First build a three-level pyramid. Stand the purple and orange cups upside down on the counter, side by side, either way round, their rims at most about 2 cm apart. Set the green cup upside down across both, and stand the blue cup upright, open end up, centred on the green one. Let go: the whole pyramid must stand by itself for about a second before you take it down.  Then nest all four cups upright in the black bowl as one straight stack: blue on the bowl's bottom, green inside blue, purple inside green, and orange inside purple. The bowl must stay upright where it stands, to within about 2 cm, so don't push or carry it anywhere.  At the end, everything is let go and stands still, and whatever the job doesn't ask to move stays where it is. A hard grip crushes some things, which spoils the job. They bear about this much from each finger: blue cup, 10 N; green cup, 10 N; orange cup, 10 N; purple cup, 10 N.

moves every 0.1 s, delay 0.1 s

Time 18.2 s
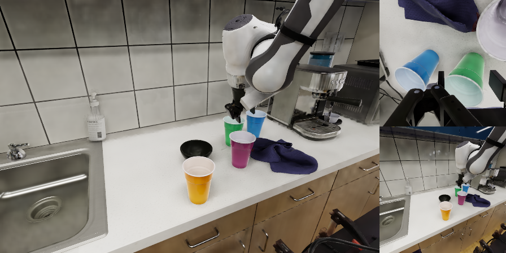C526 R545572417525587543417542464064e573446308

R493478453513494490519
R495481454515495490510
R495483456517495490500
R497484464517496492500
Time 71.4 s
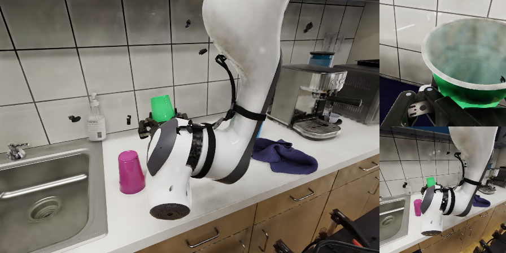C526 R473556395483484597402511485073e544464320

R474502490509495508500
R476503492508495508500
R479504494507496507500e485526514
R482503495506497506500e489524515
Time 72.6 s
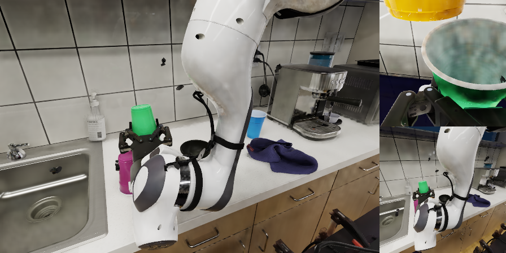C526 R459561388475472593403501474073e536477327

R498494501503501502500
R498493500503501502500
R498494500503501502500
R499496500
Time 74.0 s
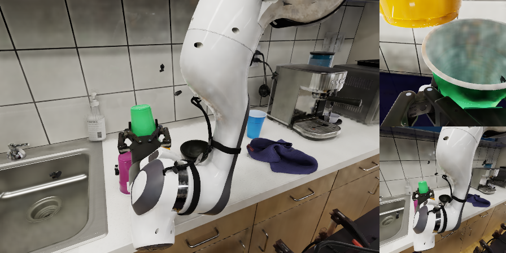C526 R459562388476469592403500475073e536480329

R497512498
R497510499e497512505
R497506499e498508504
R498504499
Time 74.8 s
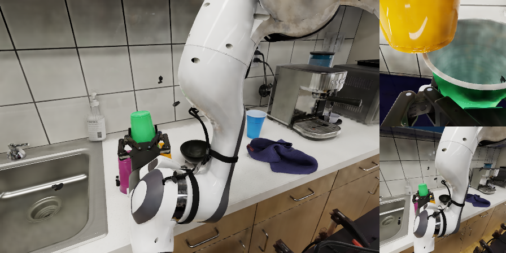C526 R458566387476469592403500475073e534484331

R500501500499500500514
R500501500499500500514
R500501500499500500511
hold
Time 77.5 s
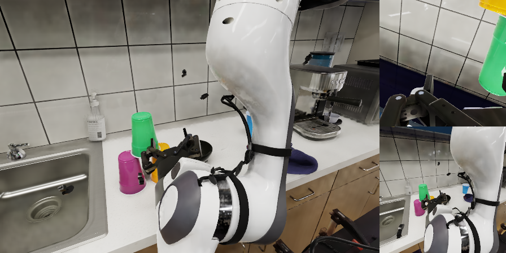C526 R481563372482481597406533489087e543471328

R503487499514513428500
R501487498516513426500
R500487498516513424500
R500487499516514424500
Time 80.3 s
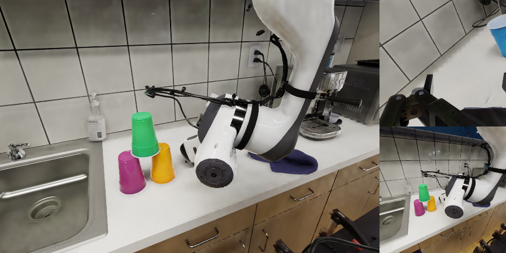C526 R522572408518516597588542477087e558454317

R527501530491510496500
R531504533490511495500
R525503528492509496500
R525506529492509496500
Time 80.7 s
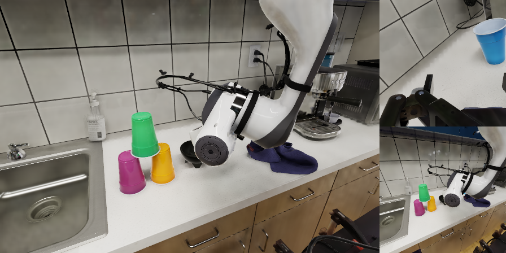C526 R530573417527523594588534466087e560454319

R526511530490510495500
R529515534489511494500
R523513529491509496500
R524515530491508495500
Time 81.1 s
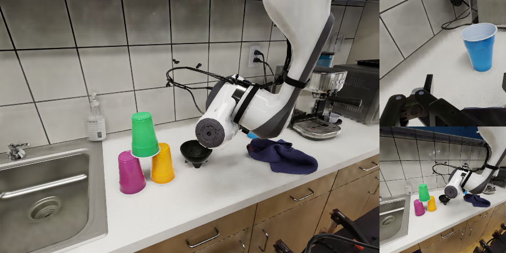C526 R538575424536529589587525457087e562456322

R525518530490508494500
R529520533488509493500
R523517528491508495500
R523519529491507495500
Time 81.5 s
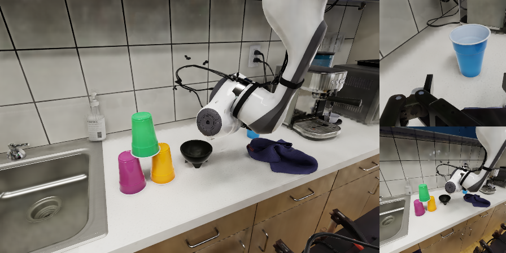C526 R546579432544535583585513449087e564459328

R524522529490506495500
R527524530490506495500
R523520526492506496500
R520520524495504498500e496518517
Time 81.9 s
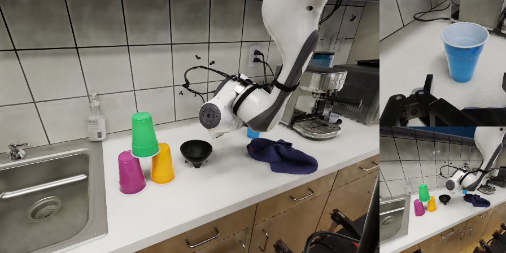C526 R553584439551539577583503444087e564463333

R516518521497503500500
R514516518
R511513516
R508510514
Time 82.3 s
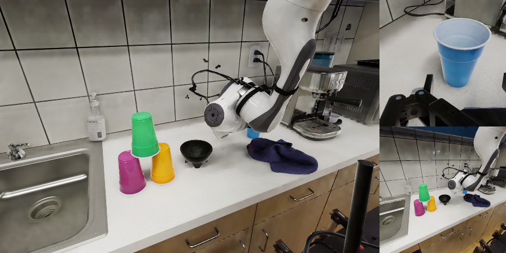C526 R559590444553541574582499442087e565467337

R506508513
R506507513
R506506512
R506506512
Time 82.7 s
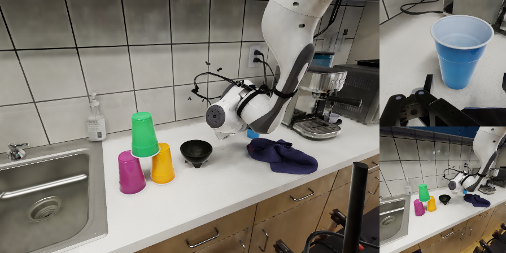C526 R561592446554542573581499441087e565470339

R507506512
R505505511
R504503509
R502502508
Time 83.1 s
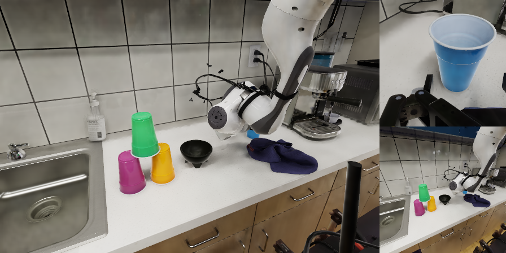C526 R563594448554542573581498441087e565471340

R501500506
R501500506
R501500506
R501500505
R500500503
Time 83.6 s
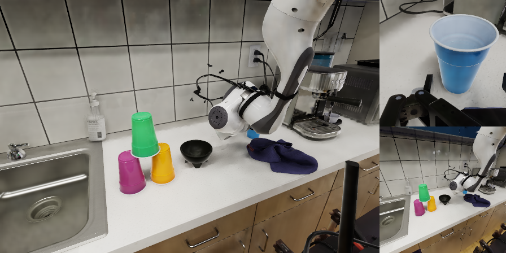C526 R563594449553542574581499442087e565472341

hold
hold
hold
hold
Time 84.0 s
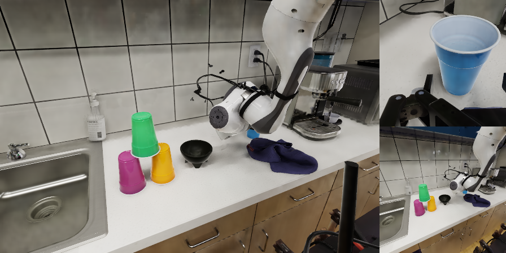C526 R563594450553542574581499442087e565472341

hold
hold
hold
hold
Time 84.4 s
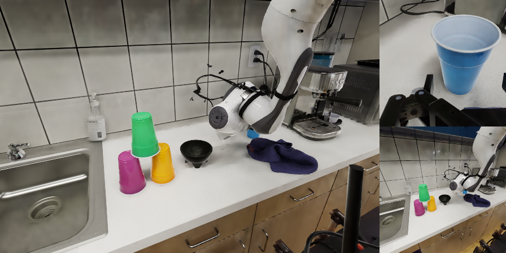C526 R563594450553541574581500442087e565472341

hold
R508509509
R514519518
R520526526
R522530531
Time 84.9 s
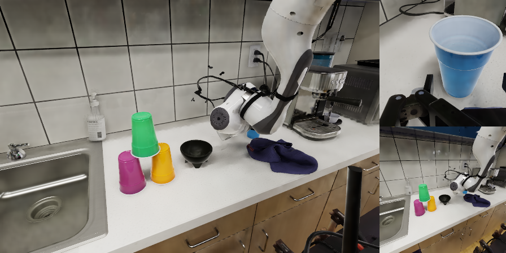C526 R565595452553540574581500442087e565474342

R521526531
R518519530
R512511523
R507506517
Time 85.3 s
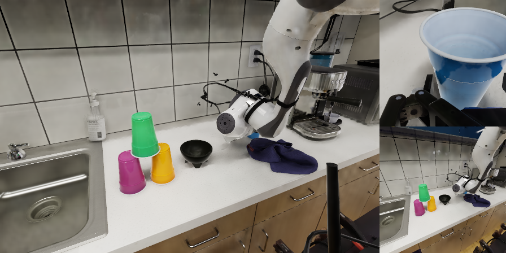C526 R571602459554540574581500441087e566480347

R503504510
R501503506
R500503503499500500486
R501503502498500500486
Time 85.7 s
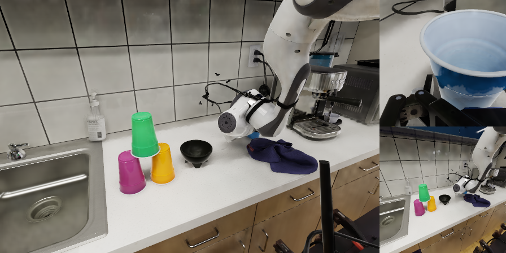C526 R572602462554540574581501441086e567483349

R501502502498500500489
R501502502
R501502501
hold
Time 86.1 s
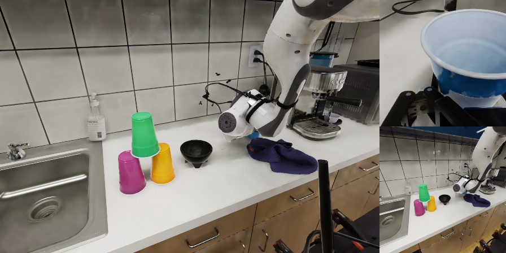C526 R572603463553540574581501441073e567483349

hold
hold
hold
hold
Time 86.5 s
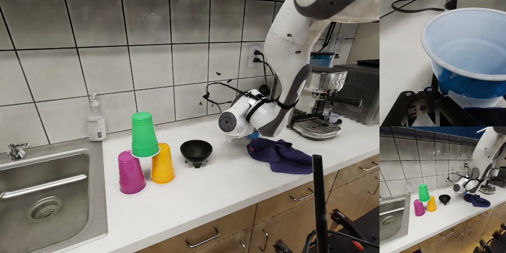C526 R572603463553541574581500442073e568483349

hold
R499477498501500500500
R497456497
R487449489501497500500
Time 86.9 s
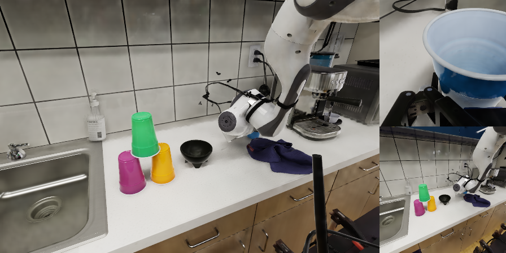C526 R572602463553541574581500442073e568482349

R477449478502494501500
R471457467502493501500
R478470468501494500500
R477473468502494499500
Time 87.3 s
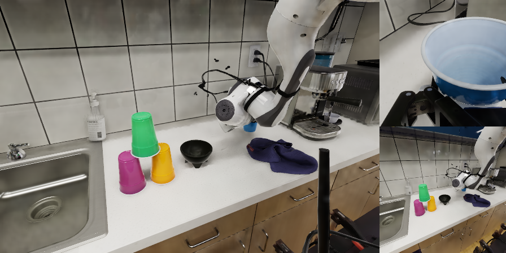C526 R565591462549541577584502446073e568475344

R476472468503494499500
R472468467504494499500
R479471472504495499500
R473464468505495499500
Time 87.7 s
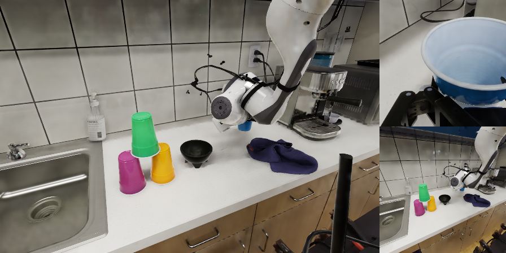C526 R556586455544541579587501451073e566469339

R467458463505495499500
R459451457505496499500
R454447452504496498500
R455445449503497497500
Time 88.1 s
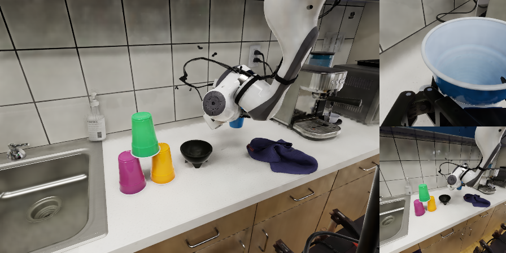C526 R544578448539541583590503457073e565463332

R457446449502498497500
R459447450501498497500
R461449451501498497500
R467454455501498497500
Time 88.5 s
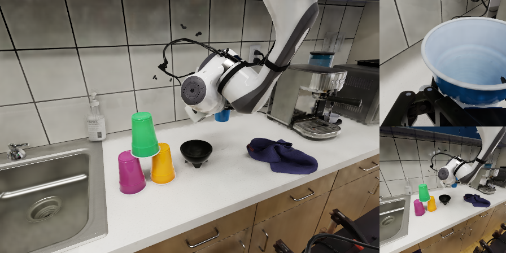C526 R526566437534541584592502461073e563455322

R473459459501499497500
R477464462500499498500
R489473472
R489474473
